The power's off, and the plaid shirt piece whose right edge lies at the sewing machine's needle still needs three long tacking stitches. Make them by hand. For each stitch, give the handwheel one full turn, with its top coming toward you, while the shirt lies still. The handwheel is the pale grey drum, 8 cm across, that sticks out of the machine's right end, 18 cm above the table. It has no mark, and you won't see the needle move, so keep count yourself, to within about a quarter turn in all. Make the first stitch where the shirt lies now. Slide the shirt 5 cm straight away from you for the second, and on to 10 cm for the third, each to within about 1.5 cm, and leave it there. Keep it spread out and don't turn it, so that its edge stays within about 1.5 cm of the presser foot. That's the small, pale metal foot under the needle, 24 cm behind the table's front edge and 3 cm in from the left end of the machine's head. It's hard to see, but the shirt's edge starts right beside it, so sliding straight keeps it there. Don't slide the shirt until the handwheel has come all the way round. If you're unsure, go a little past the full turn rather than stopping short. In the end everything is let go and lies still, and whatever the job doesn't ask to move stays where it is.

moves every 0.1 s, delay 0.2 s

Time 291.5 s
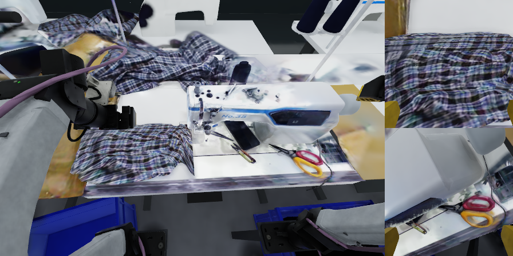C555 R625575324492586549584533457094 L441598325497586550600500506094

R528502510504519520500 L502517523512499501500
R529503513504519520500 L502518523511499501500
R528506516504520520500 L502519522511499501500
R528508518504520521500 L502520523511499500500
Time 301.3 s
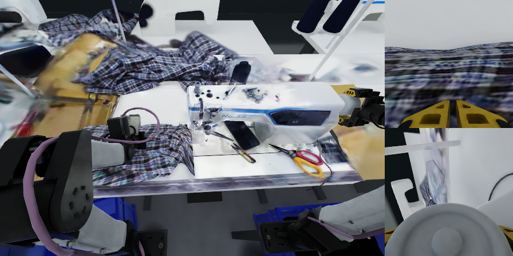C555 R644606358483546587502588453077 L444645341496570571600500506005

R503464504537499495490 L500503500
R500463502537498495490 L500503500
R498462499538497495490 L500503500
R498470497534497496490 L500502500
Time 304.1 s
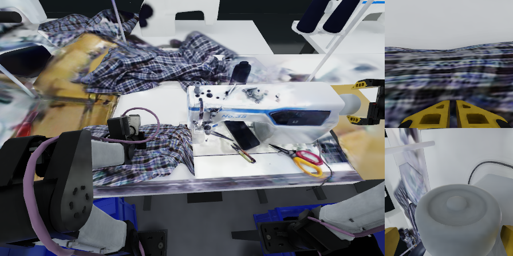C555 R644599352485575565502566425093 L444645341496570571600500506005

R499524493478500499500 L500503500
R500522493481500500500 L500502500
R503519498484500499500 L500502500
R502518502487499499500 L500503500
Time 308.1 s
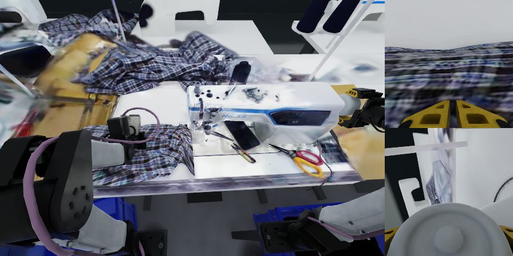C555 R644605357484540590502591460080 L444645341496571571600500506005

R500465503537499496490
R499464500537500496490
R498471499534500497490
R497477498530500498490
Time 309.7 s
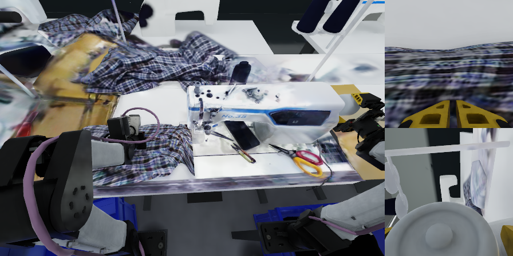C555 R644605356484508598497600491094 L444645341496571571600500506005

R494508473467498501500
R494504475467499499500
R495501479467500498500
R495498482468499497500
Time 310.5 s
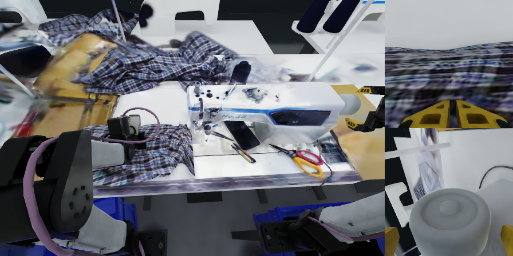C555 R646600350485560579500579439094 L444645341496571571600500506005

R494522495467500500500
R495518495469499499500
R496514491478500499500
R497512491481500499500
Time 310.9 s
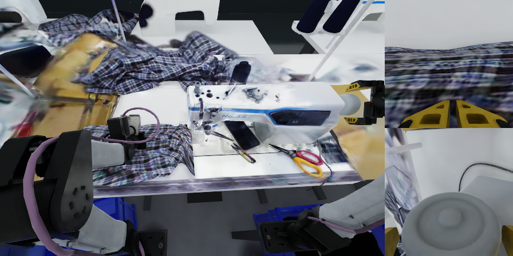C555 R644604354485583554502555417094 L444645341496571571600500506005

R497511491484500499500
R500507496487500499500
R500507499490499499500
R500505500493500499500
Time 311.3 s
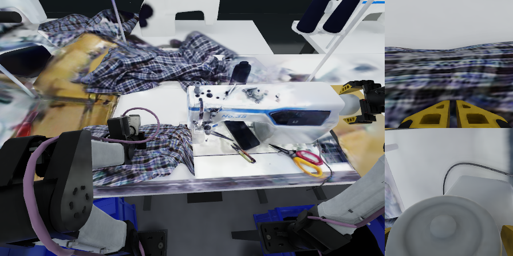C555 R644606354486590541504542409094 L444645341496571571600500506005

R502503501494500499500
R501502502496500499500
R501502501497500499500
R500503498
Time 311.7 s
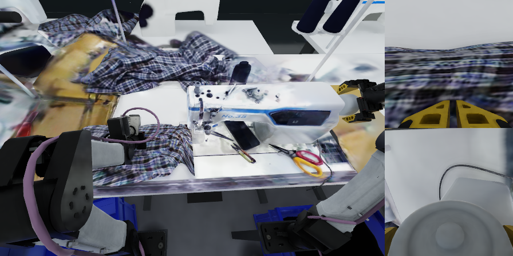C555 R644607356487592536505537407094 L444645341496571571600500506005

R501502498
R501502498
R501501499
R501501499
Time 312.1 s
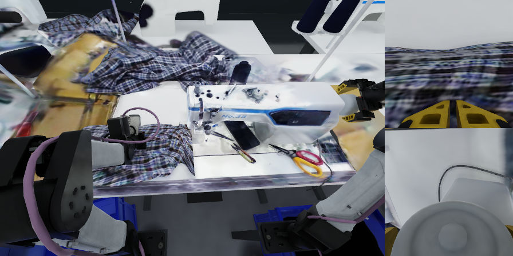C555 R644607356487593535505536407094 L444645341496571571600500506005

hold
hold
R501502500500500500472
R502502501500500500472
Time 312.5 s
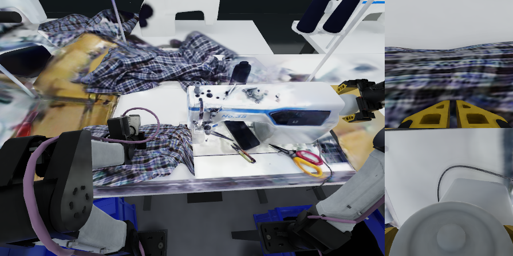C555 R644608355487593534505535407094 L444645341496571571600500506005

R505497509507499499485
R508493517514499498492
R507490519522498499492
R506487523530497498492
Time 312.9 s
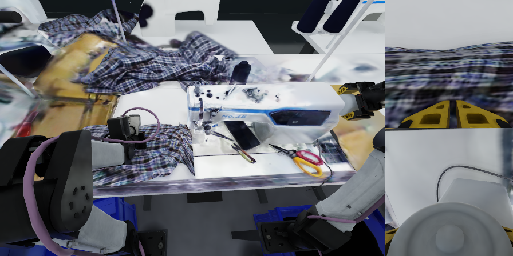C555 R644608355487593534505535406075 L444645341496571571600500506005

R506485524535497499490
R506483523537497499490
R505482522538497499490
R505480521540497498490
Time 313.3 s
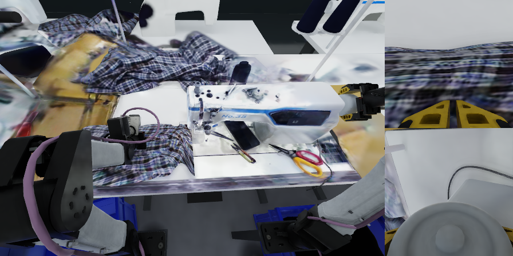C555 R644607356486585551505552414075 L444645341496571571600500506005

R505478519540497498490
R505477518540497498490
R505475516539498498490
R505473515539498497490
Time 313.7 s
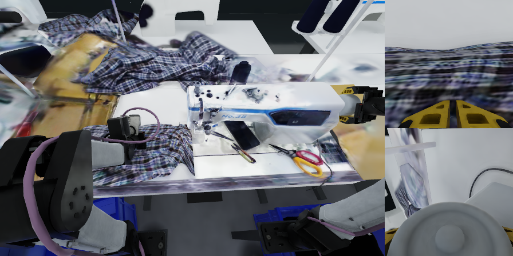C555 R644606357485566573504575433075 L444645341496571571600500506005

R506471512539499497490
R506469510538499496490
R505467508538500496490
R503465506538500495490
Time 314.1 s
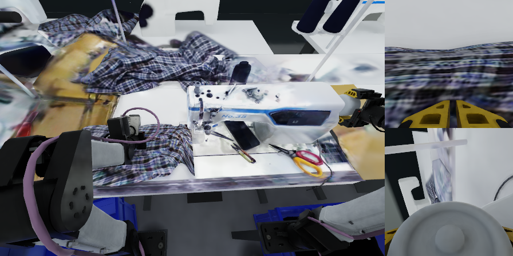C555 R644605358482540590502591460075 L444645341496571571600500506005

R502464503538501495490
R500464500538501495490
R500471498535502497490
R499478497531502498490
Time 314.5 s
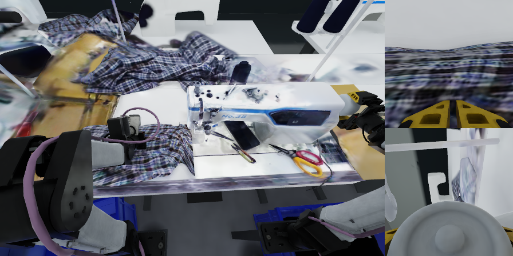C555 R644603358481510598500599489075 L444645341496571571600500506005

R500488498522503500490
R501499500513503501490
R501500499507504501520
R501501498504504501520
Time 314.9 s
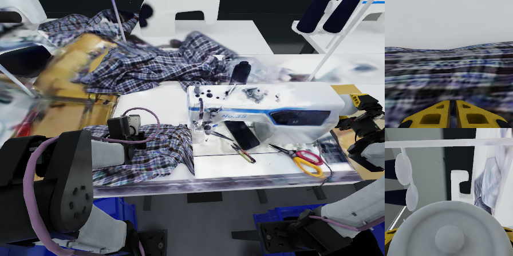C555 R643602358480491598499600509075 L444645341496571571600500506005

R501507498496503501515
R499510496491501500500
R497514490483500500500
R496518484477498501500
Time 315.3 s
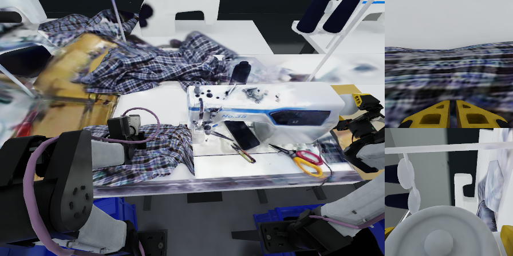C555 R645604358483489598496599510093 L444645341496571571600500506005

R493518478472498502500
R492518473470498502500
R492515471469497502500
R492512470468497502500
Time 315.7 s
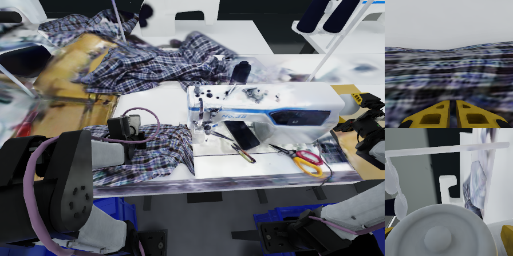C555 R645605356484511598497599488094 L444645341496571571600500506005

R492509472467498501500
R493505473467499501500
R493503477467500500500
R493501480467500499500
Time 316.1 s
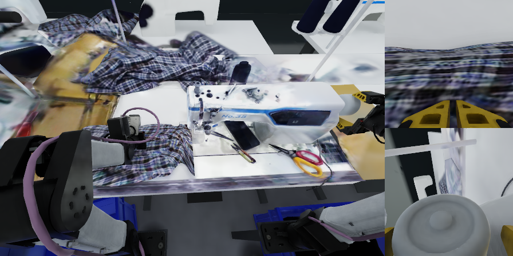C555 R645604352482535592498593464094 L444645341496571571600500506005

R492502486467499498500
R491505492467498498500
R490514495466498499500
R491519495466499500500
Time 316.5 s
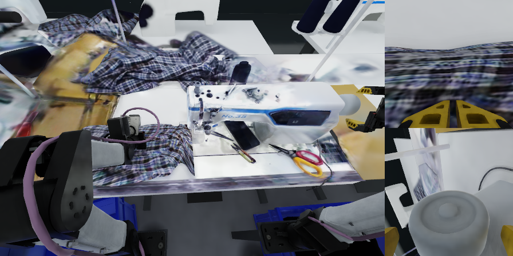C555 R646600350485560578500579439094 L444645341496571571600500506005

R492520494468499500500
R493518495470499499500
R494513491478499499500
R495511491482499499500
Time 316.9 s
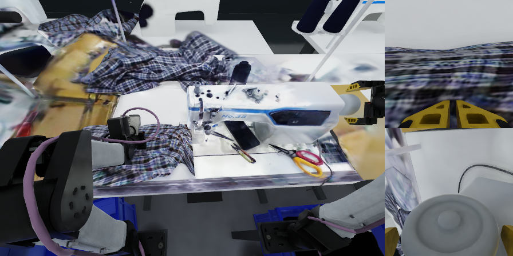C555 R645604354485581557502557418094 L444645341496571571600500506005

R496508491485500500500
R498505496488499499500
R498504500491499499500
R498504501493499499500
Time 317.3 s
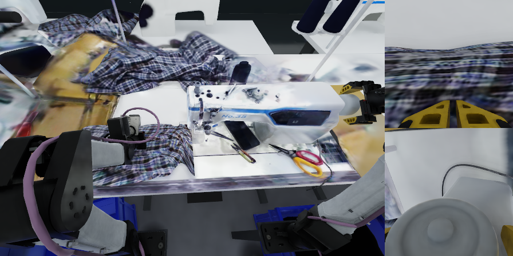C555 R645607354487590540504541409094 L444645341496571571600500506005

R499502502495499499500
R500501502496500500500
hold
hold
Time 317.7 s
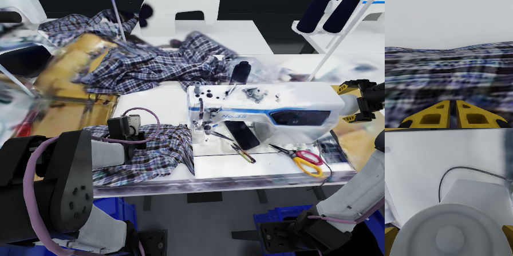C555 R645607356487592536505537407094 L444645341496571571600500506005

R498501498
R498500499
hold
hold
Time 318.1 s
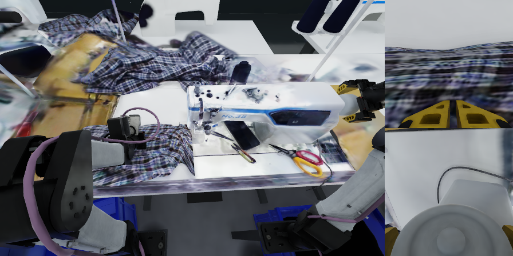C555 R645608355487593534505535406094 L444645341496571571600500506005

R499500501501499499472
R499501501501499499472
R503497508508499498485
R505492517515498498490
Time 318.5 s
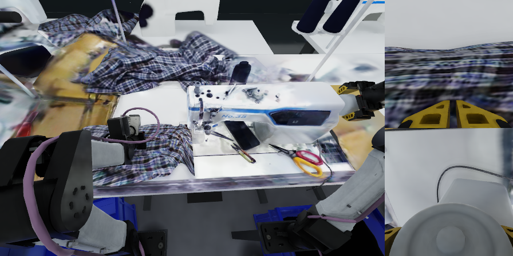C555 R644608355487593533505534406079 L444645341496571571600500506005

R506489520523498498490
R506486523529498498490
R506484523534497498490
R506482522536497498490
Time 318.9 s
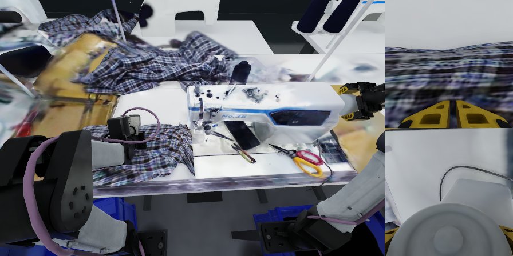C555 R644608355487590540505541409077 L444645341496571571600500506005

R506481521538497498490
R505479520539498497490
R505477518539498497490
R505476517539498497490
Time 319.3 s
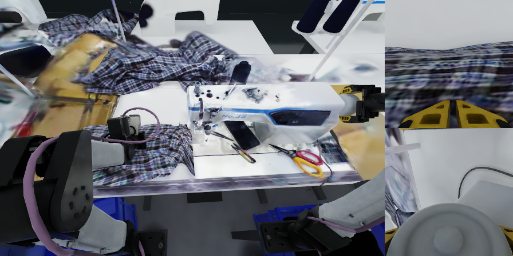C555 R644607357485574566504567426077 L444645341496571571600500506005

R505474515538498497490
R505472513537498496490
R505470512537499496490
R504468510538499496490
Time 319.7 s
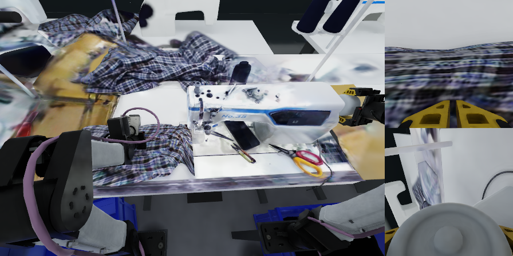C555 R644606357484553583503585447077 L444645341496571571600500506005

R503466507538499495490
R502464505538499495490
R500464502538499495490
R499463499538499495490
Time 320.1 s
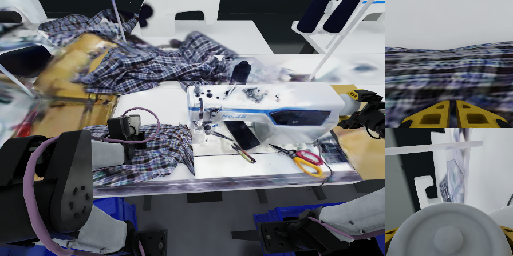C555 R644604358483523596501597477077 L444645341496571571600500506005

R498470498535500496490
R497477497531500498490
R498488498522501499490
R499498499513501501490
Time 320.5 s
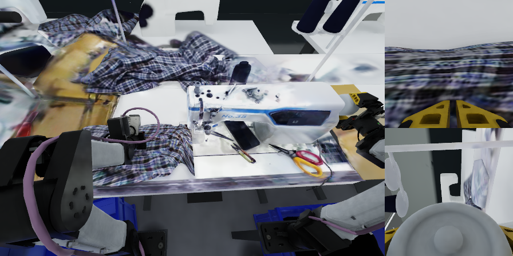C555 R644603358482497598499600503077 L444645341496571571600500506005

R499500498507501501518
R499500497504501500518
R500507497496501501513
R499511497491500500500
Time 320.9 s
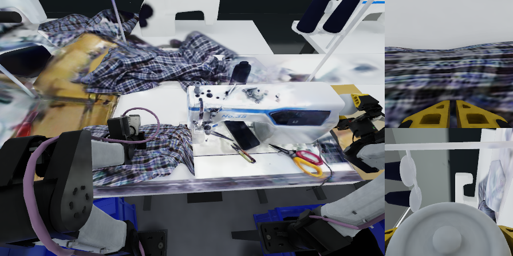C555 R644603358483488598497599512087 L444645341496571571600500506005

R497516491483499501500
R495516485477498501500
R494516478472497501500
R491516474470496501500
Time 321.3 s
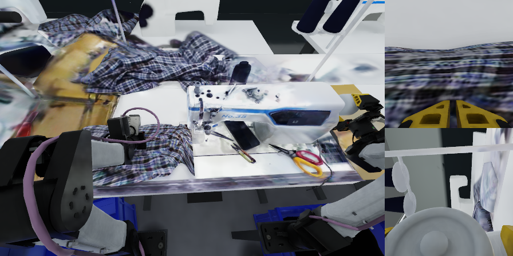C555 R645605358485496599496600503094 L444645341496571571600500506005

R492512472469496501500
R492510471469497501500
R492506473468498500500
R493503475468498499500
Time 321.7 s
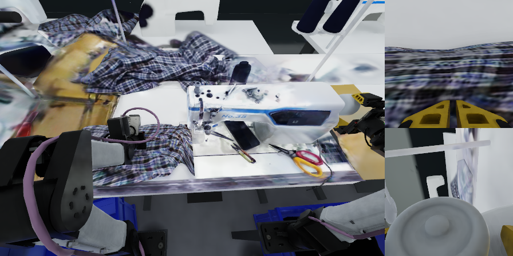C555 R645605354483522596496597477094 L444645341496571571600500506005

R494501479468499499500
R494499483468499498500
R493500488468499497500
R492505493468498498500
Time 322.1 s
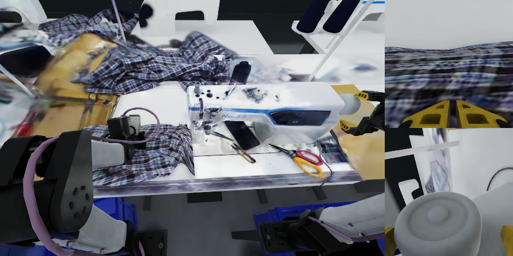C555 R646603350484549586497587450094 L444645341496571571600500506005

R492515495467498499500
R494520495466499500500
R494520495467499500500
R495517496470499499500
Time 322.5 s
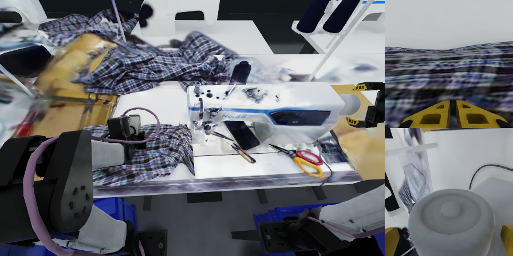C555 R645602352485574565501566425094 L444645341496571571600500506005

R495513492478499499500
R496512491482500499500
R497510492485500500500
R500506497488500499500
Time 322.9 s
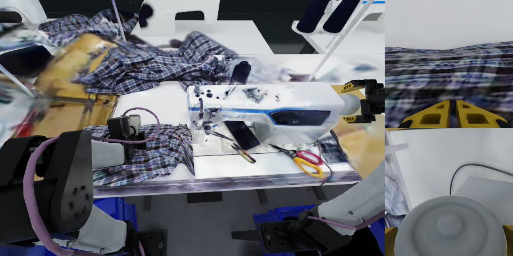C555 R644605354485587548503548413094 L444645341496571571600500506005

R500505501491499499500
R500504501493499499500
R501503502495499499500
R501502502496500499500
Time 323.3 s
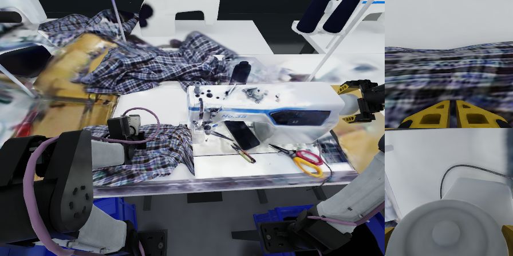C555 R644607355487591538505539408094 L444645341496571571600500506005

hold
hold
hold
hold
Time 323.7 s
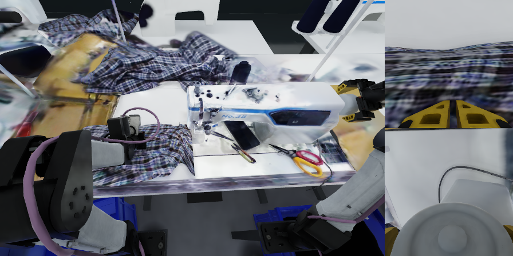C555 R644607356488593535506536407094 L444645341496571571600500506005

hold
hold
R501501501500500500472
R501502501500500501472
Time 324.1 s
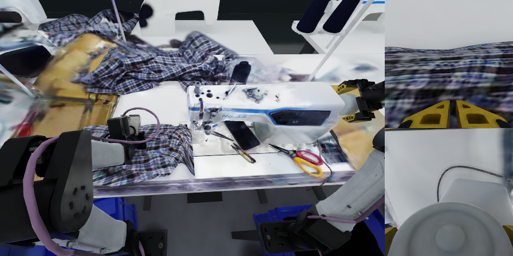C555 R644608355488593534506535407094 L444645341496571571600500506005

R504497509508499499485
R506492517515499499488
R506490520523498499488
R506487524530498499488
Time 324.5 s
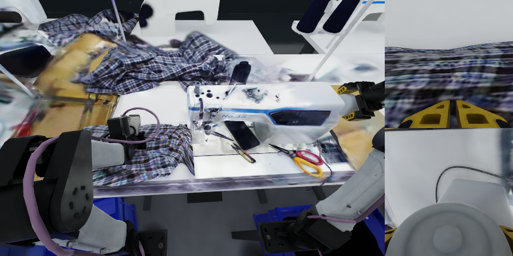C555 R644608355488593534506535407079 L444645341496571571600500506005

R505485524535497499490
R505483524538497499490
R505481523539497499490
R505479521540497499490
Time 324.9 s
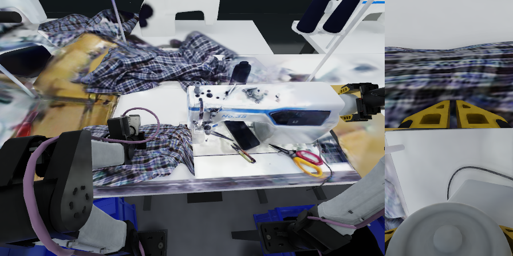C555 R644607356486583553505554416079 L444645341496571571600500506005

R505478520540497498490
R504476518540497498490
R504474517540497498490
R505473515539498498490
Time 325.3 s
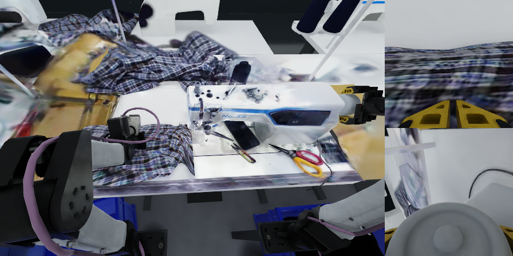C555 R644606357485566573504574433079 L444645341496571571600500506005

R505470513539498497490
R505468510539499496490
R505467508539500496490
R503464506538500496490
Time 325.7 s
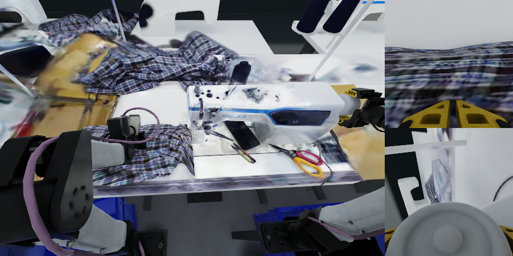C555 R644605358482537591502593463079 L444645341496571571600500506005

R501464503538500496490
R500463500538500496490
R499470498535501497490
R499477497531502498490
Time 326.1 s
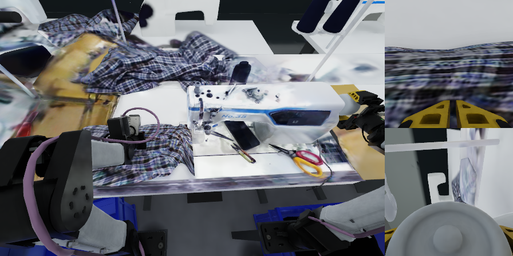C555 R644604358481513597501599487079 L444645341496571571600500506005

R500488498522503500490
R501498499513504502490
R501500498507504501516
R501500498504504501516
